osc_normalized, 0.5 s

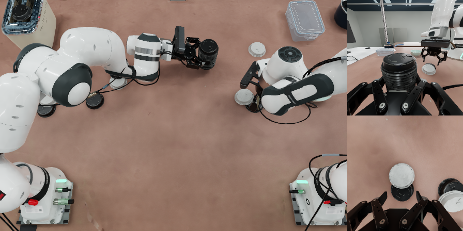R 359 -333 31, 1 0 -100, 84 -55 1, 89. L 552 -128 102, 1 -97 -22, -100 -1 0, 84. Camera -97 15 1034, 36 1 -93, 0 -100 -1

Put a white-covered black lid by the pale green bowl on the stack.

[0.000, 0.002, -0.013, 0.000, 0.000, 0.000, -1.00, 0.000, 0.000, 0.000, 0.000, 0.000, 0.000, -0.64]
